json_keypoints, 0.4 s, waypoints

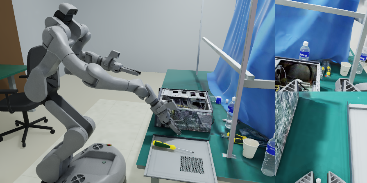R 721 -102 22, 63 4 -77, 6 -100 0, 17. L 441 7 356, 97 -8 -25, -4 -99 16, 58. Base. Camera 665 -1263 703, -16 93 -34, 99 17 0
{"right": {"points": [645.2, -106.4, 114.4, 719.9, -83.7, 21.5, 722.2, -120.3, 21.6]}, "left": {"points": [325.4, 16.3, 385.5, 439.8, -31.6, 362.0, 442.9, 45.7, 349.8]}, "base": [0.0, 0.0, 0.000]}

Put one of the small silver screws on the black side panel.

{"right": {"points": [650.3, -105.6, 109.9, 725.4, -82.2, 17.3, 727.7, -120.1, 17.4]}, "left": {"points": [325.5, 16.5, 385.6, 439.8, -32.3, 362.2, 443.0, 46.4, 349.7]}}
